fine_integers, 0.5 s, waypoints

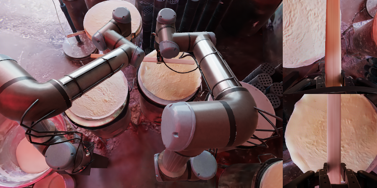R 540 -108 936, 0 0 -100, -100 1 0, 33. L 541 77 927, -1 0 -100, 100 1 -1, 35. Camera -31 -34 1775, 39 1 -92, 6 -100 1
54036,-10844,93572,-22078,22286,19,3257,54120,7659,92708,-22101,-22214,36,3500

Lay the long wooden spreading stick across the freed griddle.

53959,-10869,93466,-22060,22304,20,4,54196,7763,93188,-22105,-22212,28,6212
